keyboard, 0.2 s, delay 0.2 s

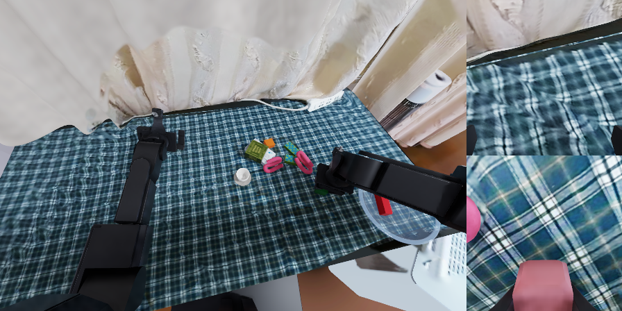R 299 558 196, 0 100 1, 93 0 -36, 31. L -238 511 390, -7 54 84, 99 14 -1, 99. Base. Camera 573, 1 87 50, 100 -1 0

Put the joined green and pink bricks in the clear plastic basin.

R> r1 s4 k1 x16
